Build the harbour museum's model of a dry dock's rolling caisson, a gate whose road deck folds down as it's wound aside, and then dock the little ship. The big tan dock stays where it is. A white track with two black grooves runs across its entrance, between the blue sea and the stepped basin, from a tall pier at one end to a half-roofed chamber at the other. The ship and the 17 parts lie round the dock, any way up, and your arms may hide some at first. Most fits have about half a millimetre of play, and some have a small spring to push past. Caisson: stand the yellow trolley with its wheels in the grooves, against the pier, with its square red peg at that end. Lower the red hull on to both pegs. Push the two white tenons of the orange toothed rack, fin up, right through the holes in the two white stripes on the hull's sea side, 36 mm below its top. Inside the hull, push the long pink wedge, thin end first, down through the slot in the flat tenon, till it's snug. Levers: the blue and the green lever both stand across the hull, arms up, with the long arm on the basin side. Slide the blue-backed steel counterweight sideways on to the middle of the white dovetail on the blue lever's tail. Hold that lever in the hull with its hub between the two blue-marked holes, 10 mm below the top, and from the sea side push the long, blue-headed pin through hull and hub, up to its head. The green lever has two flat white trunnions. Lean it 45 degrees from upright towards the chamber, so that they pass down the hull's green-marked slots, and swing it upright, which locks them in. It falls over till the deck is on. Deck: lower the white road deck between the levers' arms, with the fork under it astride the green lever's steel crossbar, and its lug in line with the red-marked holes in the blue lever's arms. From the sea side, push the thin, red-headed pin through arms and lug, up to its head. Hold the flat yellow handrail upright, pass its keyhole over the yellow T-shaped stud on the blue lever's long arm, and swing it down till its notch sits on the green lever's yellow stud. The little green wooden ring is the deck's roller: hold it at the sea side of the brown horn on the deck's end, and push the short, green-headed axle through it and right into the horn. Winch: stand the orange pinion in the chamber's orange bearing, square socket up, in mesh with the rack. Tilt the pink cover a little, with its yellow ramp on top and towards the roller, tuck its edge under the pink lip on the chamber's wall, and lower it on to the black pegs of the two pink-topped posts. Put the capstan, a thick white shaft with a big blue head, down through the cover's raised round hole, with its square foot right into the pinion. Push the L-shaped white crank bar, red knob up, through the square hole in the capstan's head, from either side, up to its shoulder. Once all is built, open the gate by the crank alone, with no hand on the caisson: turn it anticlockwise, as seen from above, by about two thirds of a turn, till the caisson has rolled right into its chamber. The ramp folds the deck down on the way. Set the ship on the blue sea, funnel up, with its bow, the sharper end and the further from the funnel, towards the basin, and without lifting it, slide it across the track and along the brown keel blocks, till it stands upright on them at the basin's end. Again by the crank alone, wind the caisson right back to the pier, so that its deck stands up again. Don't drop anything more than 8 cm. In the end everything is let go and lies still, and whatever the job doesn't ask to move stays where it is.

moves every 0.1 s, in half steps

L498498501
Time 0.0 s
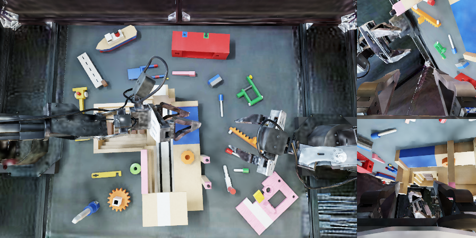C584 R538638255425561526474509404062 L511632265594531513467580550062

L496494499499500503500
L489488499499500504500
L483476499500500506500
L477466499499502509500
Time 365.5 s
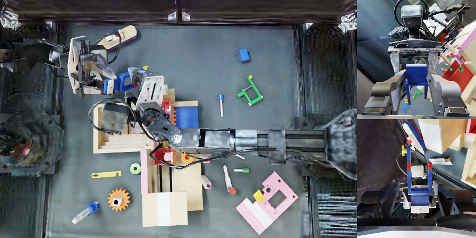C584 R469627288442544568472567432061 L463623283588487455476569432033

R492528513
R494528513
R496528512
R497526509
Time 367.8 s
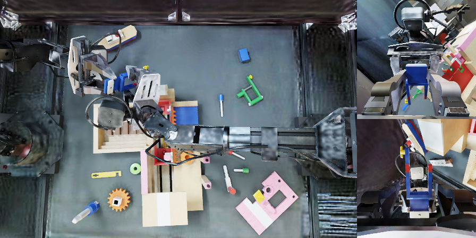C584 R468629290442545568472568432061 L463623283588487455476569432033

R504530505498502494500
R504528505500502494500
R504526505500502494500
R503526503
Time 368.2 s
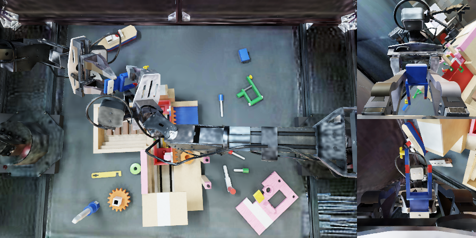C584 R468629290443545568472567432061 L463623283588487455476569432033

R501526504
R501526502
R501526502
R501526502
R501526502
R501526502
R501518502
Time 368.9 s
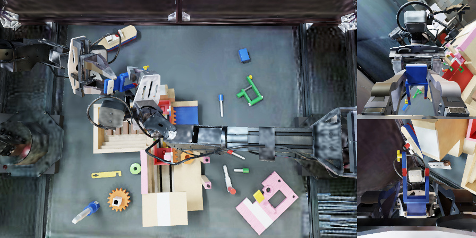C584 R468632290444546569473568432061 L463623283588487455476569432033

R501510502
R501506502
R501506502
R501506502
R501504502
R501504502
R501504502
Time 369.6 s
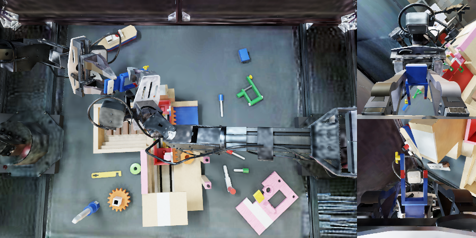C584 R468633290444546568473568432061 L463623283588487455476569432033

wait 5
R502494499501498502500
R499486498
R501488497
R501490497
R501490497
R501490497
R501490497
R501490497
R501490497
R501490497
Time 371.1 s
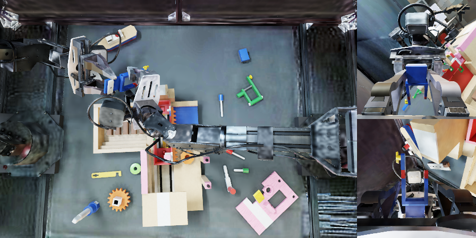C584 R468632290444546568473568432061 L463623283588487455476569432033

R501492497
R501492497
R501492497
R501492497
R501492497
R501492497
R501494497
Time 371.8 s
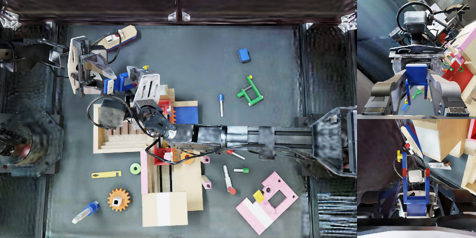C584 R468632290443546568473568432061 L463623283588487455476569432033

hold
hold
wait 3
R499498498500500500460
R500498500500500500460
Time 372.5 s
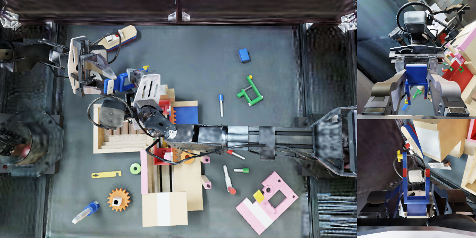C584 R468631290443546568473568432046 L463623283588487455476569432033

R501500502500500500460
R501500502500502500460
R500498500499500503460
R500500500500500500460
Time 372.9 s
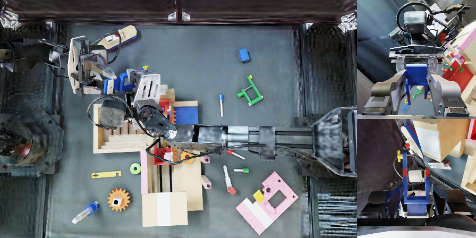C584 R468631290443546568473568432045 L463623283588487455476569432033

hold
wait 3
L500500500500500500518
L501500502500500500518
L500500500498500501516
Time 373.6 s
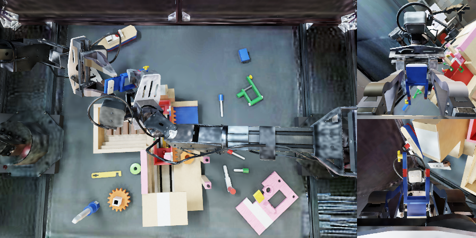C584 R468632290443546568473568432045 L463623283588487455476569432047

hold
hold
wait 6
L485502507
L473504513
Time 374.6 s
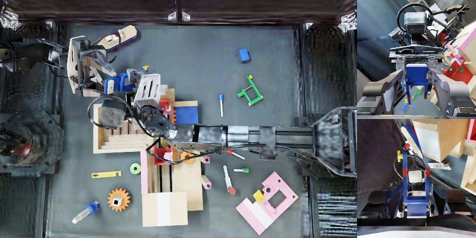C584 R468632290443546568473568432045 L462623284588487455475569432050

L475504513
L477506512
L478506510
L479506511
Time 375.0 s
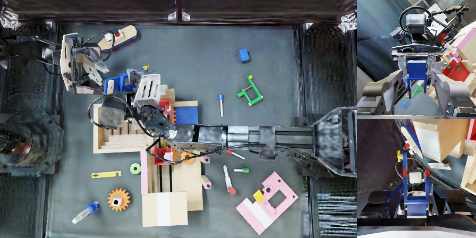C584 R468632290443546568473568432045 L457623286588487455475568431050

L481506513
L482506510
L485504511
L484504510
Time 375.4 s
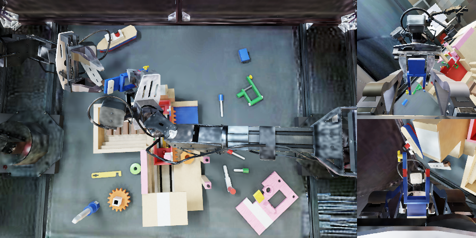C584 R468632290443546568473568432045 L455624287589487455475568431050

L484504510
L490504508
L496502506
L499502504
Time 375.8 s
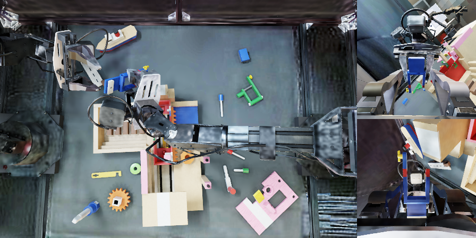C584 R468632290443546568473568432045 L453624288589487455475568431050

L499502504
hold
L499502503
L499502504
L499502504
L499502503
L499502503
hold
L499502504
L499502504
R500476500 L499494504510502499500
R500452500498502501490 L498484507518506498500
R508450510488510508490 L498472507529510499500
R517462520480518515490 L498462507536512501500
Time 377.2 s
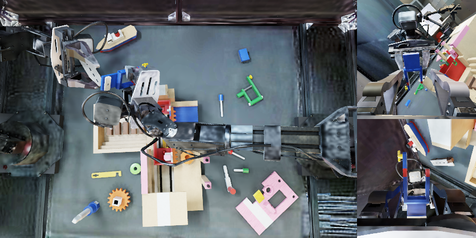C584 R468626290444547568472567431045 L453622288587490452474573437050

R522482527476522516490 L496454506540512501500
R523494532474526517490 L496452508545510502500
R523502532474528517490 L494450508547510503500
R523508530472528518490 L494448508548510505500
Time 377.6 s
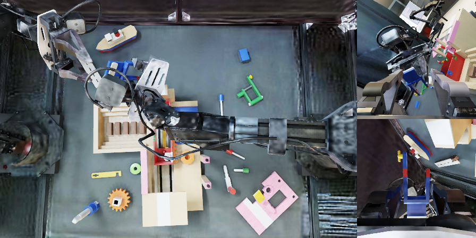C584 R472625294449552569456553428045 L452614289583503445469585458050

R522510528475526519490 L494446508546508506500
R522512528475526519490 L494446506548506505500
R524512528474526517490 L494444506548504505500
R526514527476528516490 L491442505548504505500
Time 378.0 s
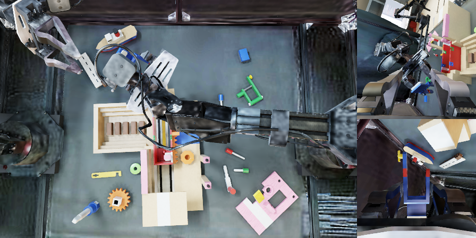C584 R476627299455558568437534430045 L450603289580523445464592487050

R525516525476528516490 L491442505548502505500
R525514523476528516490 L491444503548502505500
R525516523476528516490 L490446501548500505500
R525516523478528516490 L490448501548498505500
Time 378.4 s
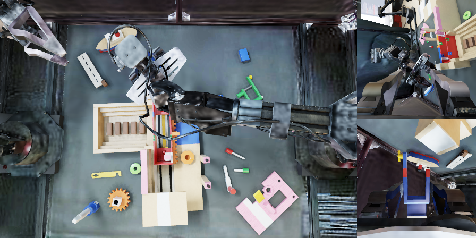C584 R479630303461563567423517438045 L447594289578540452461591512050

R527514525478528516490 L488454502548498505500
R526516521478528516490 L489458504548498505500
R526518521478528516490 L487458504547496503500
R528520520477528514490 L486458503549496502500
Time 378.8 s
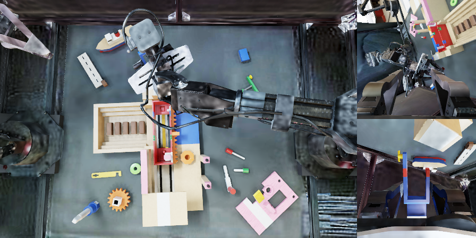C584 R483631306465568564413501451045 L444588288578553466457584534050

R527518518477528514490 L484456503549496502500
R529518518477530514490 L485456505549496502500
R527520516477530514490 L483454506549496502500
R527520516479528513490 L482452504547496503500
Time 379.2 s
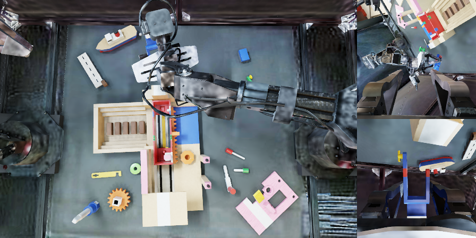C584 R486633309469573561406487469045 L440580287577562484454571553050

R527518516479530513490 L482452504546494504500
R528520514479530513490 L484454503543494502500
R528520514479530513490 L486456503540496501500
R527518512481528513490 L486460503536496501500
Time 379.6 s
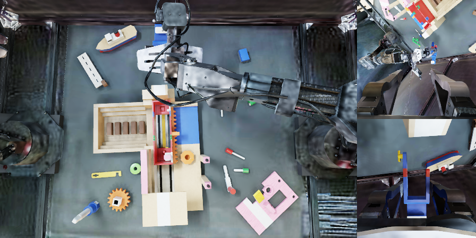C584 R489635311473577557404474489045 L436574285576565502450556566050

R522518509485518507490 L494472506523498501500
R522518509485520505490 L496474508519498500500
R524520509484522508490 L496476508519498500500
R519518506487518506490 L498478507517498501500
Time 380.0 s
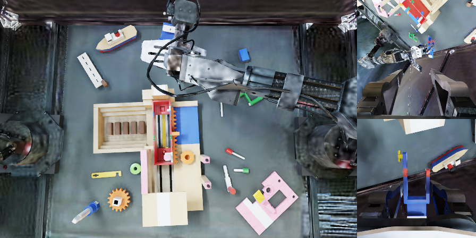C584 R492636313475581554405468503045 L434570284575565510448549570050

R520516508489518506490 L499480509515500499500
R521518506487520504490 L501482508513500500500
R521520506487520504490 L499484511513498500500
R522518509485522507490 L502488512508500499500
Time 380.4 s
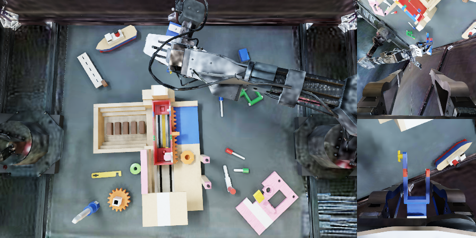C584 R494637313477583551408464517045 L433568284575565514448545572050

R522518508484522508490 L504490511506500498500
R522516508487520504490 L506492511
R516514505492512501490 L506492511
R511512503 L506492513
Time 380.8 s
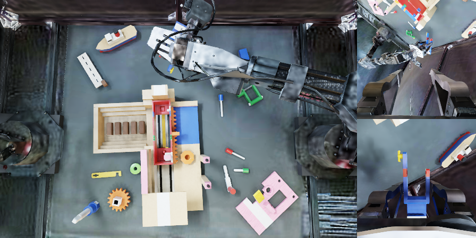C584 R496638314479585548412462528045 L433568283575565515448544573050

R509510501 L506492513
R509510501 L506492513
R509510501 L506492513
R509510501 L506492513
R509510501 L506492513
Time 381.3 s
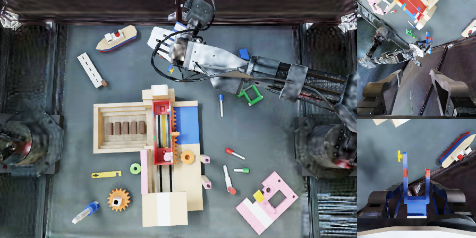C584 R496638314479585548412462529045 L433568284575564515448544573050

R509510501 L506496511
R507508502 L503498508
R504506501 L501500504
R503504501
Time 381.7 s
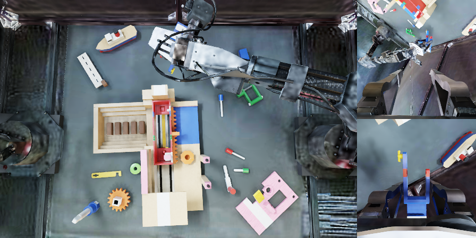C584 R496639314479586547412463529045 L434567285575564515448544573050

R503504501
R503504501
R502504499
R502504499
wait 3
R505504503494510506490
R511506503487522511490
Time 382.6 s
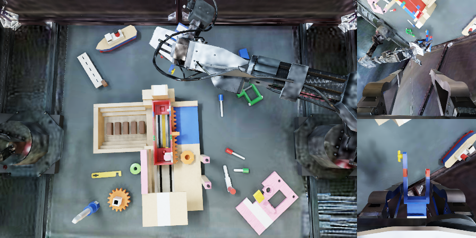C584 R497640314479586546414462533045 L434567285575564516448544573050

R515506508483530512490
R518506509483532512490
R515506506483530512490
R514506504481530513490
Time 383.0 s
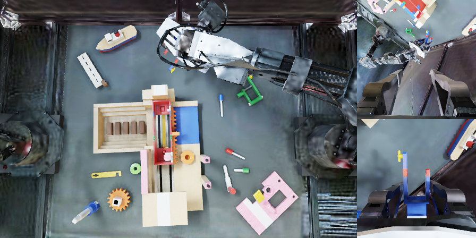C584 R500641316481589541425460553045 L434567285575564515448544573050

R516506503481532513490
R516506503481532513490
R516504503483532512490
R515506501482530510490
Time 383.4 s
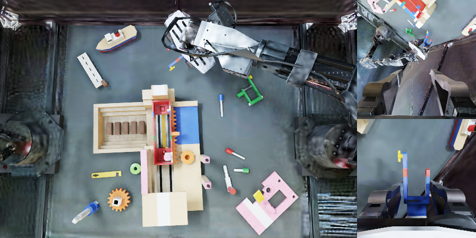C584 R503642317482592535441462571045 L434567285575564515448544573050

R515506501482530510490
R513506502480532511490
R513506500480532511490
R513506500480532511490
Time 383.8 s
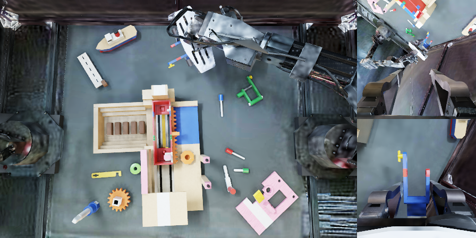C584 R505643317481594528460467585045 L434567285575564515448544573050

R513504500480532511490
R512504498482532508490
R514506497482532508490
R512504498480530509490
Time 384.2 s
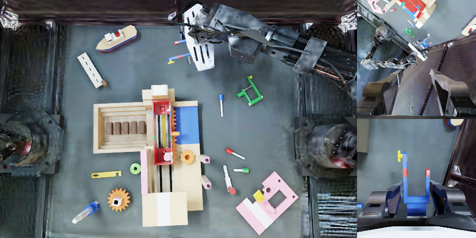C584 R507643318481596523478474594045 L434567285575564515448544573050

R510502499480532509490
R513502500480532509490
R510502499480532509490
R509500497480532509490
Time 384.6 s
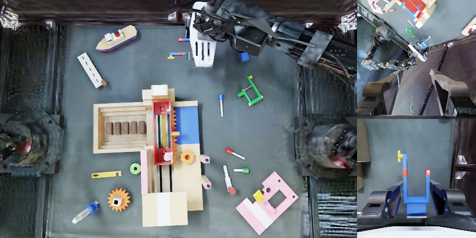C584 R509643318479596516499484599045 L434567285575564515448544573050

R508508497479532507490
R508518497479532507490
R506546498481530506490
R504574499481528506490
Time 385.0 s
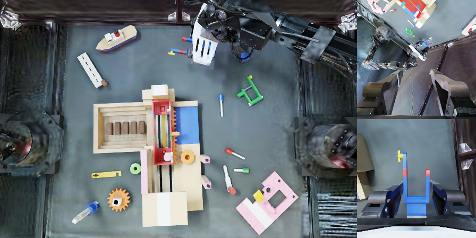C584 R510646318476597509521496598045 L434567285575564515448544573050

R501564497486516503490
R501576497491508499490
R501580496495502497490
R503572495494502496490
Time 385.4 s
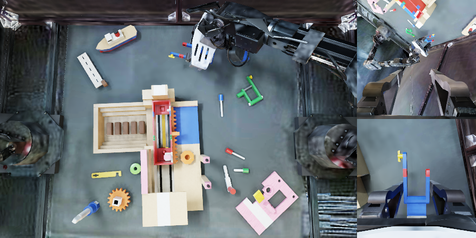C584 R511654319474596508526499596045 L434567285575564515448543573050

R502566493494502496490
R502562493
R502560493
R504548492
